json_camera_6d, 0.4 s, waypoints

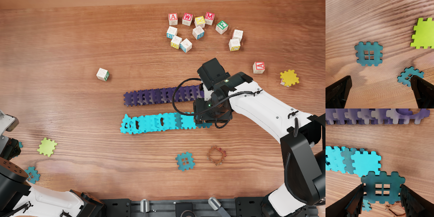R 128 29 858, -19 33 93, 98 -1 20, 52. L -471 120 832, 4 32 95, 94 31 -14, 75. Camera 887, -3 -31 -95
{"right": {"position": [0.128, 0.029, 0.858], "rotation": [-0.079, -0.945, 0.317, 0.979, -0.013, 0.203], "gripper": 0.052}, "left": {"position": [-0.471, 0.120, 0.832], "rotation": [0.343, -0.895, 0.286, 0.939, 0.315, -0.142], "gripper": 0.075}}

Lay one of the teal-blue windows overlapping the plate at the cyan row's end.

{"right": {"position": [0.117, 0.027, 0.874], "rotation": [-0.081, -0.947, 0.312, 0.979, -0.016, 0.204], "gripper": 0.048}, "left": {"position": [-0.484, 0.122, 0.860], "rotation": [0.342, -0.895, 0.287, 0.939, 0.316, -0.136], "gripper": 0.076}}
